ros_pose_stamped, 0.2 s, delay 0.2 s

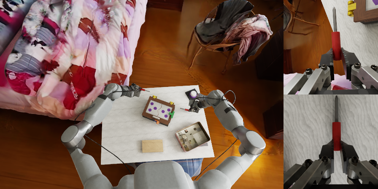R 542 -345 56, 11 29 -95, 94 -34 0, 12. L 686 23 182, 41 -55 -73, -73 28 -62, 13. Camera 49 49 1391, 44 -2 -90, -6 -100 -1
right_pose: {position: {x: 0.5415, y: -0.3449, z: 0.0555}, orientation: {x: -0.810, y: -0.565, z: -0.130, w: 0.091}}
right_gripper: {position: 0.0124}
left_pose: {position: {x: 0.6861, y: 0.0232, z: 0.1821}, orientation: {x: -0.476, y: 0.798, z: -0.367, w: 0.038}}
left_gripper: {position: 0.0125}

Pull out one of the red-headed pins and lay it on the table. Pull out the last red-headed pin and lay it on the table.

right_pose: {position: {x: 0.5397, y: -0.3446, z: 0.0407}, orientation: {x: -0.810, y: -0.565, z: -0.127, w: 0.092}}
right_gripper: {position: 0.0000}
left_pose: {position: {x: 0.6736, y: 0.0369, z: 0.2283}, orientation: {x: -0.522, y: 0.787, z: -0.330, w: 0.014}}
left_gripper: {position: 0.0000}
